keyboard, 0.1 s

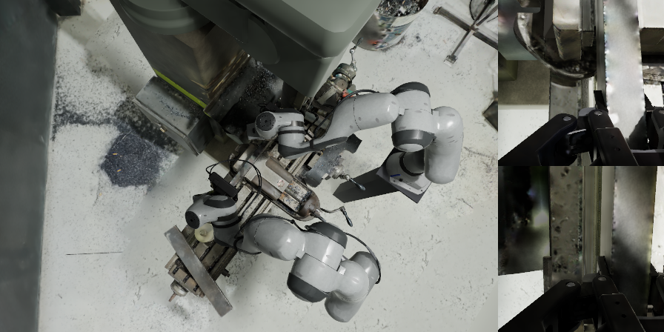R 96 1359 391, 12 99 12, 79 -2 -61, 25. L -80 1362 162, 36 82 44, 79 -1 -61, 26. Camera 1410, 0 98 18, 100 0 0

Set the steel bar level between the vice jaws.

R> f2 x25 L> f2 x26
